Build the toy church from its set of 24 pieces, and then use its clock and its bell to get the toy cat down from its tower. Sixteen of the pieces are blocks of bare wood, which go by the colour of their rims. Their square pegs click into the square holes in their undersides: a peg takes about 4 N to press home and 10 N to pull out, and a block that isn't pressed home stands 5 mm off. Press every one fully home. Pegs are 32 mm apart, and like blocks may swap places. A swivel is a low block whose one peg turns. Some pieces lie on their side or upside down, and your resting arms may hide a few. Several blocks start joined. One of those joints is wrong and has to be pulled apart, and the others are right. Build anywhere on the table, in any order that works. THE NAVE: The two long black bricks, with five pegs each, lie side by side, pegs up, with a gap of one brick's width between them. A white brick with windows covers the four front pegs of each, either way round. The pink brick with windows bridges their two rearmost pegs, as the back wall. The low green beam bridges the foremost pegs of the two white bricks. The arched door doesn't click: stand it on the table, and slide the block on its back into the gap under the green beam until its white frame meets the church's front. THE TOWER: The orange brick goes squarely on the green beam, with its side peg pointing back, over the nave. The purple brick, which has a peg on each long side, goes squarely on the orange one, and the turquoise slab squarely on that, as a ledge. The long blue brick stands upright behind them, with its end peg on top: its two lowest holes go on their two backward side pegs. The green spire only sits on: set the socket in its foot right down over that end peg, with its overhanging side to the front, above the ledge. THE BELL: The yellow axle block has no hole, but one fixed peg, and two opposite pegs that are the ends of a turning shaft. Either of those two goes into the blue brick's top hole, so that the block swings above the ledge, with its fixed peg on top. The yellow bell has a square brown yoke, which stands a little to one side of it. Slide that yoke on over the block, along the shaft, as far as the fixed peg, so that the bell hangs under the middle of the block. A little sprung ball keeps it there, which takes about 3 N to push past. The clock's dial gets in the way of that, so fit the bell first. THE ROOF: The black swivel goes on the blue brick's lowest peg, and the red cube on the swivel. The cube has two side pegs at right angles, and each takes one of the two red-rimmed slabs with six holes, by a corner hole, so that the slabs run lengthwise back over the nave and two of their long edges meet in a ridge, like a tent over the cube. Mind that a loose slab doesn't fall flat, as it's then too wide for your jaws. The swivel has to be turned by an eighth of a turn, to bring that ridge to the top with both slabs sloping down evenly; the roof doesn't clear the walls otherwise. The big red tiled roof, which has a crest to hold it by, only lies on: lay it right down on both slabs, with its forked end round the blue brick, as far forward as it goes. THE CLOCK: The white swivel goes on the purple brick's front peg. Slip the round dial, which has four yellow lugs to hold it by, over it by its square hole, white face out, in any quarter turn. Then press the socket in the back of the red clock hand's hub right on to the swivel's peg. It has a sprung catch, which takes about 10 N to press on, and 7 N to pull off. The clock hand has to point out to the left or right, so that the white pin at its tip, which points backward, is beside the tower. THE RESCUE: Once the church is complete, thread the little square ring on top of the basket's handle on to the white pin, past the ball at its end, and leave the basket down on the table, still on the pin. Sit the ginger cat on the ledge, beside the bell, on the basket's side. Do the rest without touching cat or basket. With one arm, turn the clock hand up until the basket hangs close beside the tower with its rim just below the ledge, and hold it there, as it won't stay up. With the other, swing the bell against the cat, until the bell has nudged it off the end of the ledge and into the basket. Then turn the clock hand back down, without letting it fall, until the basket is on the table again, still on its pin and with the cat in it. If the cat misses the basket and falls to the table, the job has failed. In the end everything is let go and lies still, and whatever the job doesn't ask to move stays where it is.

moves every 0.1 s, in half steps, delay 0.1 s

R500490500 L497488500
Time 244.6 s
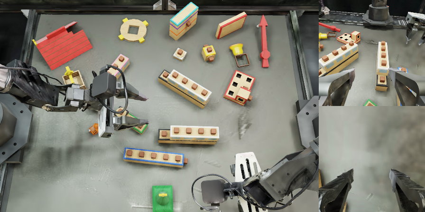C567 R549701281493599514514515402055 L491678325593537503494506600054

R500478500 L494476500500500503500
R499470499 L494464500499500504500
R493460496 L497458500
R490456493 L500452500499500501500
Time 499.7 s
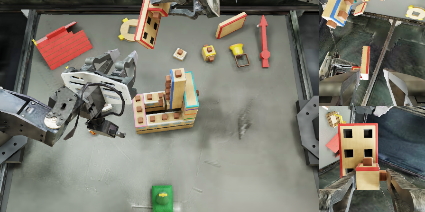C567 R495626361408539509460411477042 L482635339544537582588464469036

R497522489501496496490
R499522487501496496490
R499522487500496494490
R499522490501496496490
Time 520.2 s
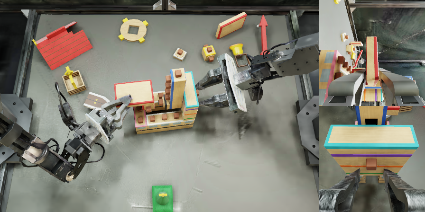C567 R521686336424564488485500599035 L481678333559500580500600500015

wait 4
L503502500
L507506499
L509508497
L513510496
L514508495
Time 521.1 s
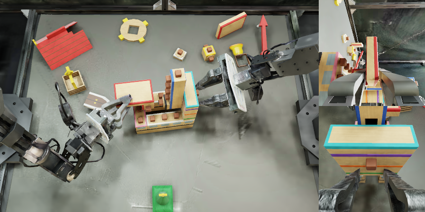C567 R521686337424564488485500599035 L481679334559500581499600501015

L516508496
L513506496
L510502496
L509502497
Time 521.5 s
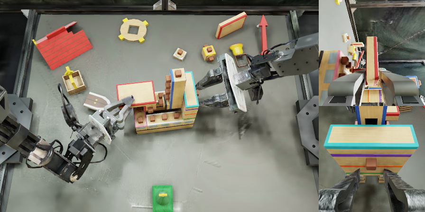C567 R521686337424564488485500599035 L482680333559500581498600501015

L507502496
L504502496
L504500496
hold
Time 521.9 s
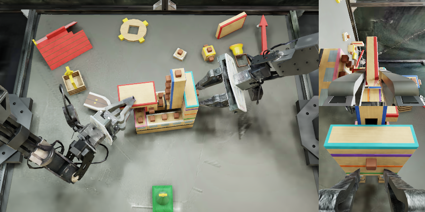C567 R521686337424564488485500599035 L483680333559500581499600500015

hold
hold
L503500497
L504498499
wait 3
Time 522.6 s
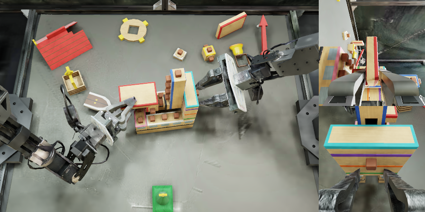C567 R521686337424564488485500599035 L483680333559500581500600500015

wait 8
L503500500
L506500500
L507500501
L508500503
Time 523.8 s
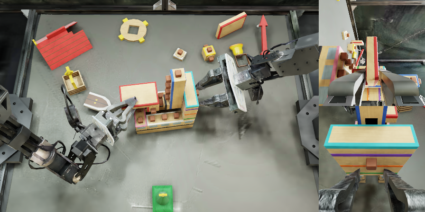C567 R521686336424564488485500599035 L484680333559500581500600500015

L508502503
L508502503
L506502500
hold
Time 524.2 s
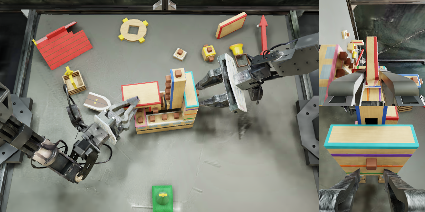C567 R521686336424564488485500599035 L485680333559501581499600500015

hold
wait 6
R499498499 L503500500
R497496494 L508498500
R496496493500498503500 L508500500499502499490
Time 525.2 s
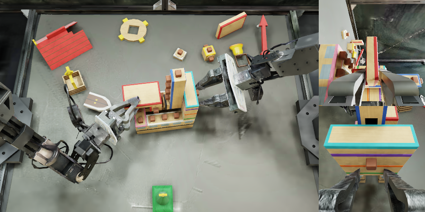C567 R522686337424564488485500599035 L486680333559500581499600500015

R494492489 L508500500
R493492487 L511500497
R493490487497496503500 L510500499
R493490487 L509498497
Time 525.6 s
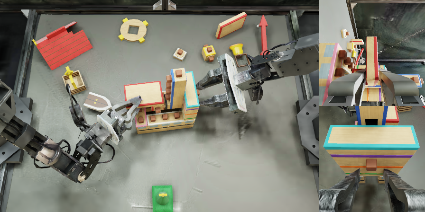C567 R521686336424564489485500599035 L487680333559500581500600500015

R493490487 L504498496
R493492490 L504498496
R492490491 L504498496
R492490491 L504498499
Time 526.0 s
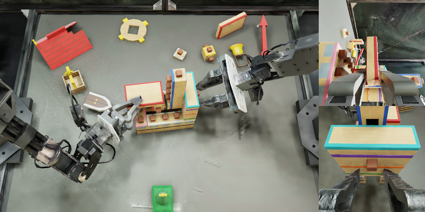C567 R522686336424564488484500599034 L487680333559500581500600500015

R493490493 L504500499
R493492490 L504498499
R493492493 L503498497
R493492493 L503498497
R493492490 L503500497
R492492491 L504498496
R493492490
R493490493 L503500497
R493492493 L503500497
R492490491 L507498496499502499490
R490488487 L509496497499504496490
R489488486501494504500 L507498496
R487486484500494506500 L509498494
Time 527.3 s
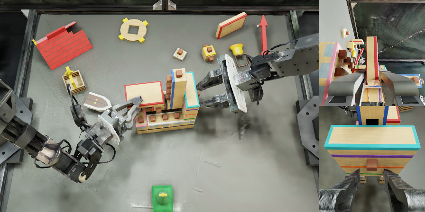C567 R522686336424564488484501599034 L487680333559500581500600499015

R490488484501494504500 L507496496
R487488484500494506500 L507496496
R490486484499494504500 L506498497497502500490
R489486486499496504500 L503498497
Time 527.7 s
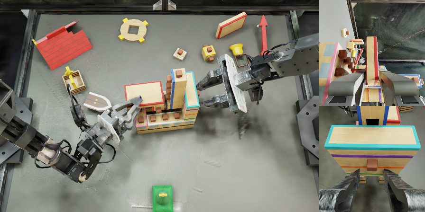C567 R522686336424564488484500599034 L487680333559500581501600499015

R492490489 L503498500490502498490
R494492491500496503500 L504498501486502497490
R494492491 L503498500487502498490
R496494493499498501500 L503496500489502497490
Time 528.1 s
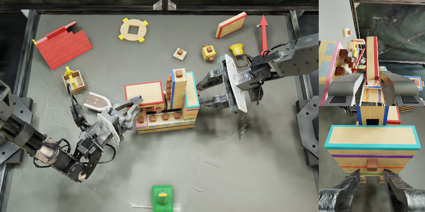C567 R522686336424564487484500599034 L487680334559503581501600495015

R499496499 L503498503487502498490
R499498499500500500500 L503498503487502498490
L501500501486502497490
L501500504483502497490
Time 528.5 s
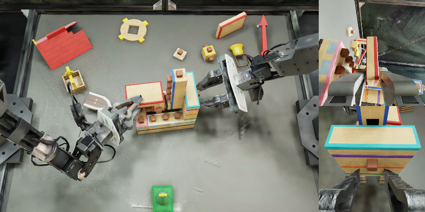C567 R522686336424564487484500599034 L487680334559508581502599489015

R499498499 L501498504482502496490
R497498500 L500500503480504497490
R497496497 L503498503482502496490
L500498503483502497490
